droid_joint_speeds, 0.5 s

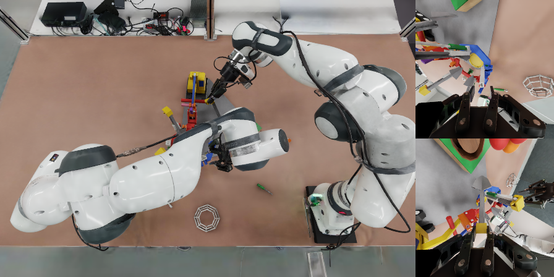R joints 47 35 -16 -91 65 99 103, 412 14 216, -57 59 -58, -76 -10 64, 26. L joints 71 -42 -142 -85 -8 83 -9, 147 15 194, 8 60 -80, -85 -38 -37, 39. Camera -83 20 1058, 34 0 -94, 0 -100 0

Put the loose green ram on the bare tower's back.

[0.03, 0.11, 0.11, 0.52, -0.35, -0.44, -0.51, 1.00, -0.38, 0.48, -0.08, -0.79, 0.29, 0.45, 0.42, 0.52]
